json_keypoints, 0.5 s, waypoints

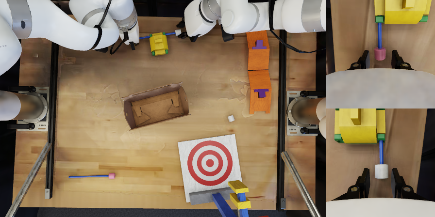R 305 -49 47, -7 47 -88, 99 15 1, 33. L 275 135 51, 0 -4 -100, -99 -15 1, 40. Camera -20 20 860, 3 0 -100, 2 -100 0
{"right": {"points": [313.2, -104.6, 152.4, 278.6, -52.6, 46.4, 331.3, -44.4, 46.7]}, "left": {"points": [275.6, 139.3, 171.2, 245.4, 130.2, 51.5, 304.9, 139.5, 51.0]}}

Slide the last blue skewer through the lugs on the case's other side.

{"right": {"points": [262.7, -3.1, 213.1, 230.4, 34.2, 100.5, 283.7, 42.7, 100.9]}, "left": {"points": [190.5, 156.8, 358.6, 162.5, 163.8, 238.1, 219.5, 140.7, 239.2]}}
